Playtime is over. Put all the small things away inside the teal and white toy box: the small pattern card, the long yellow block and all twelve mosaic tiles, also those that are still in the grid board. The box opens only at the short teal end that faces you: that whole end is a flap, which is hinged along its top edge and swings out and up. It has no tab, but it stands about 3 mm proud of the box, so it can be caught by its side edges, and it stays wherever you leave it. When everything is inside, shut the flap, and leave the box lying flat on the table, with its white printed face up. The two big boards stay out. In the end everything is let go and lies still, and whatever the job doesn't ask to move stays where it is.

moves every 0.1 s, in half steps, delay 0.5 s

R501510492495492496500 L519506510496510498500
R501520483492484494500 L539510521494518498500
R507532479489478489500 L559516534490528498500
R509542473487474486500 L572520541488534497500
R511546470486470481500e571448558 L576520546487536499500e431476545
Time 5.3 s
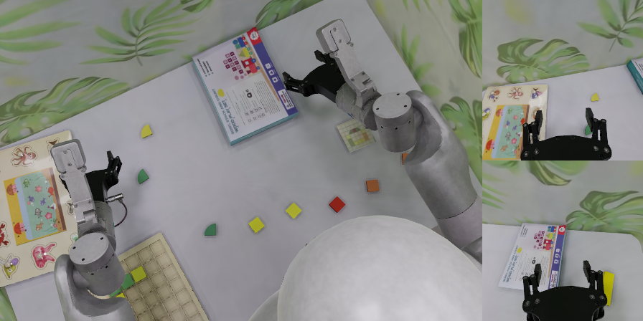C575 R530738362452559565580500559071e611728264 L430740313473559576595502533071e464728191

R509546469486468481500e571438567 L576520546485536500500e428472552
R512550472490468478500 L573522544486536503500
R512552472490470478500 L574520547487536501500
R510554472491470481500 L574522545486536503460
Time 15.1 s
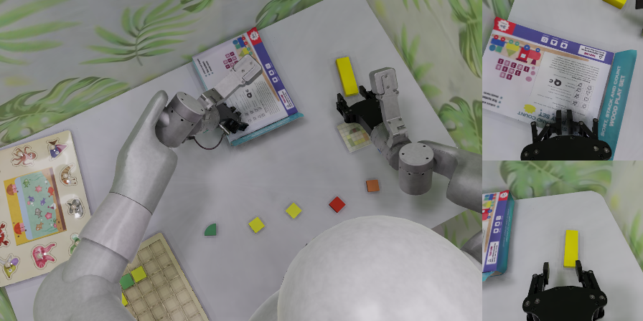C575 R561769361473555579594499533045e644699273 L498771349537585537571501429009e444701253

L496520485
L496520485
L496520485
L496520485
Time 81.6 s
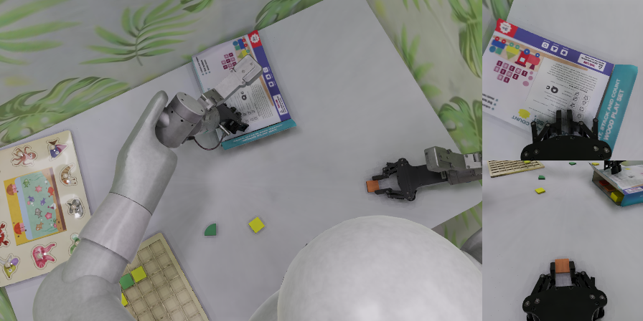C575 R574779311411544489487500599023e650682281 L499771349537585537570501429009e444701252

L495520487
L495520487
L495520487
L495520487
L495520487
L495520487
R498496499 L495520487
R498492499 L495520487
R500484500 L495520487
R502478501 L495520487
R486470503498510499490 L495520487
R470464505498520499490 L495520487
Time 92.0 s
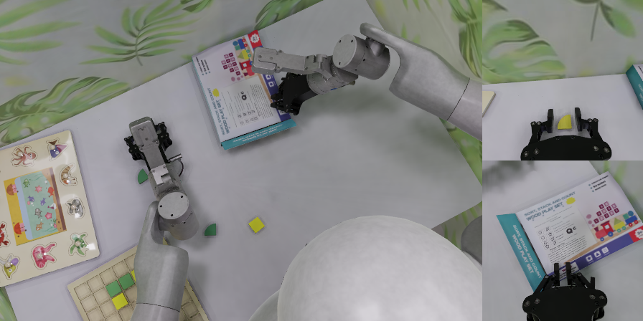C575 R518765354449586502505501600011e620697311 L447773342462543582591500542035e461729211

R494512499
R496512498
R497512497
R497510497
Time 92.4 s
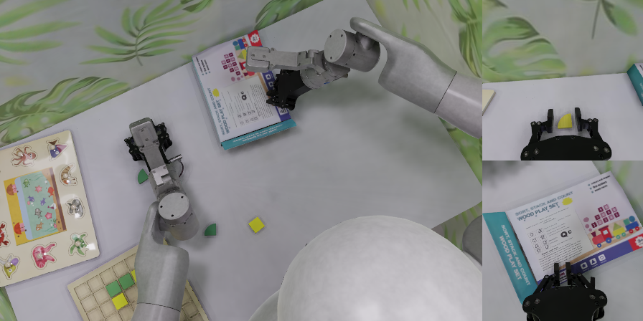C575 R516769357450587501501500600011e615697313 L447774342462543582590500543035e461729211

R498508495
R499510491
R502512490
R504514486
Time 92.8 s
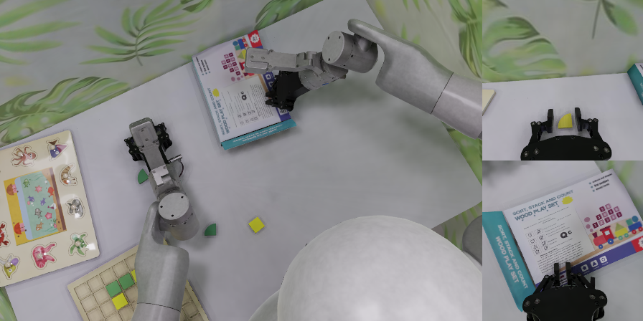C575 R516771357450586500501500600011e615698313 L447774341462543582590500543035e461729211

R504518484
R504516484
R504516484
R504516484
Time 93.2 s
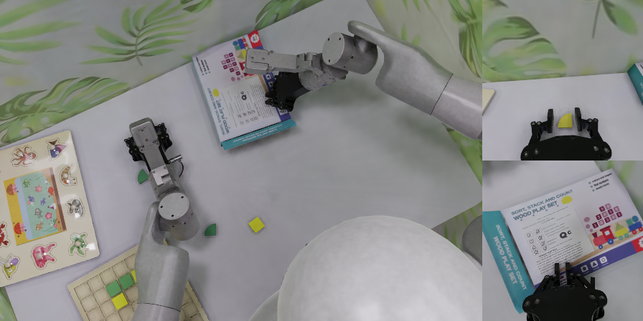C575 R516772357449586501501499600009e615698313 L447774341462543582590500543035e461729211

R504516484
R504516486
R505516487
R506516485
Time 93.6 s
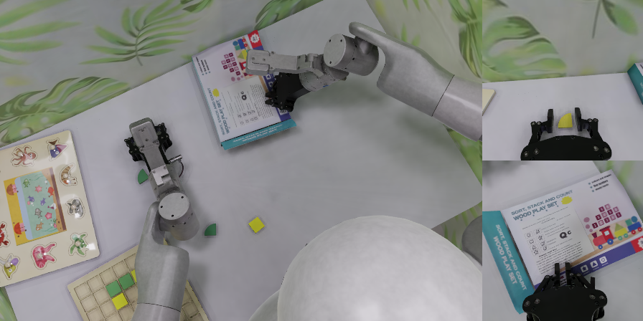C575 R516772357449586502501498600009e615698313 L447774341462543582590500543035e461729211

R504516484
R504516486 L502508496
R505516487 L505514493
R505516487 L506516492
R504516486 L505512493
R504516486 L502512496
R505516487 L500514500
R505516487 L500510500
R504516486 L501506503
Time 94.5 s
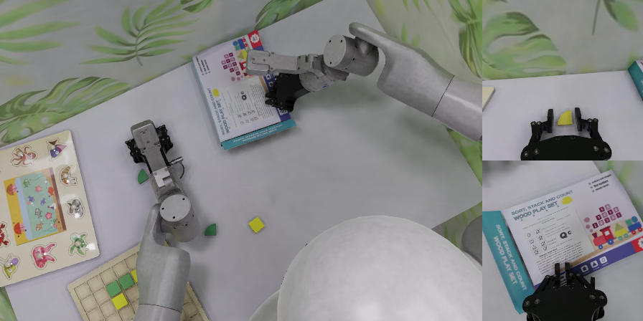C575 R516772357448586502501498600008e615698313 L448776341461543581590500543035e461729210

R504516486 L501502503
R505516487 L499500502500502500479
R505516487 L499498502500502500479
R504516486 L497498501500500500485
